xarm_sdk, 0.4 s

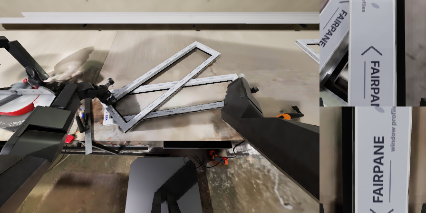R 597 -470 20, 6 -33 -94, -99 -17 0, 79. L 612 329 58, 33 -34 -88, -72 -69 0, 79. Base. Camera 217 27 626, 50 0 -87, 0 -100 0
right.set_servo_cartesian([596.7, -470.4, 19.9, -180.0, -19.4, -80.1])
right.set_gripper_position(674)
left.set_servo_cartesian([611.6, 328.8, 58.0, -180.0, -27.9, -46.2])
left.set_gripper_position(675)
base.move(0.0, 0.0, 0.0)

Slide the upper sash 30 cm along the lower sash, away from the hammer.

right.set_servo_cartesian([595.5, -473.7, 20.0, -180.1, -19.6, -80.2])
right.set_gripper_position(686)
left.set_servo_cartesian([612.0, 326.5, 57.3, -180.1, -28.0, -46.1])
left.set_gripper_position(680)
